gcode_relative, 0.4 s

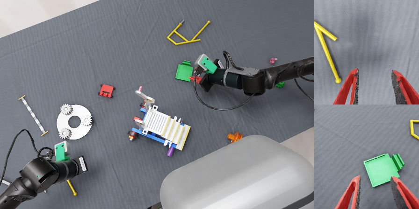R 434 -197 105, 63 38 -67, 50 -86 -2, 36. L 310 317 92, 0 -10 -99, -7 -99 10, 35. Camera 217 68 923, 21 -10 -97, -44 -90 0

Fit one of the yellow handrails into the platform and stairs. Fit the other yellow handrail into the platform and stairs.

T1 G91 G1 X20.8 Y-11.4 Z-1.7 A-1.2 B2.0 C-1.3 S37.3
T2 G91 G1 X5.7 Y16.4 Z-2.0 A1.4 B3.2 C2.0 S33.7
